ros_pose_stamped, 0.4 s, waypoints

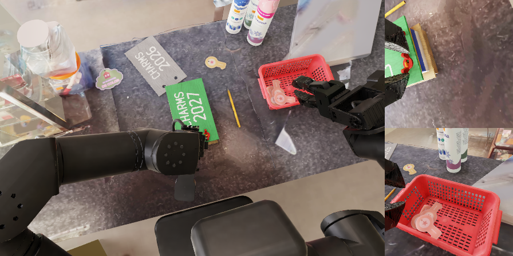R 412 -319 144, 61 20 -77, -73 -25 -64, 24. L 348 13 91, 27 -9 -96, 33 94 1, 33. Camera 166 54 931, 25 -6 -97, -25 -97 0
right_pose: {position: {x: 0.4118, y: -0.3186, z: 0.1442}, orientation: {x: -0.766, y: 0.546, z: -0.200, w: 0.275}}
right_gripper: {position: 0.0235}
left_pose: {position: {x: 0.3481, y: 0.0134, z: 0.0906}, orientation: {x: 0.167, y: 0.975, z: -0.021, w: 0.144}}
left_gripper: {position: 0.0334}

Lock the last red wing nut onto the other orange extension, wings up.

right_pose: {position: {x: 0.4118, y: -0.3184, z: 0.1442}, orientation: {x: -0.766, y: 0.546, z: -0.200, w: 0.274}}
right_gripper: {position: 0.0239}
left_pose: {position: {x: 0.3504, y: 0.0169, z: 0.0906}, orientation: {x: 0.319, y: 0.937, z: -0.045, w: 0.139}}
left_gripper: {position: 0.0227}
